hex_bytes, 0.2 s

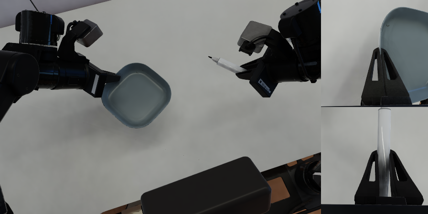R 178 514 249, -47 83 30, 52 -2 86, 15. L -100 528 242, 66 70 27, 68 -41 -61, 3. Camera 650, 0 95 31, 100 0 0

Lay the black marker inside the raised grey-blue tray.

9CE63B7EE90C79E66CFFF82A86F85979E7C1887FFF
